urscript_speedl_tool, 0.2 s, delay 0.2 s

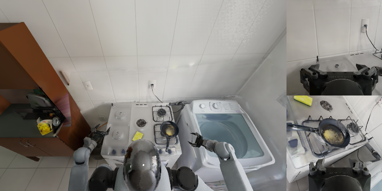R 394 968 439, -37 70 61, 42 -47 78, 69. L -347 938 540, 27 25 93, 96 2 -28, 102. Camera 1136, 0 72 70, 100 0 0

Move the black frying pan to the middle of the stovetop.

speedl(in_tool([0.079, -0.016, 0.068, 0.25, -0.13, -1.12]), a=5) # right
rq_move(172) # right
speedl(in_tool([0.000, 0.000, 0.000, 0.00, 0.00, 0.00]), a=5) # left
rq_move(0) # left
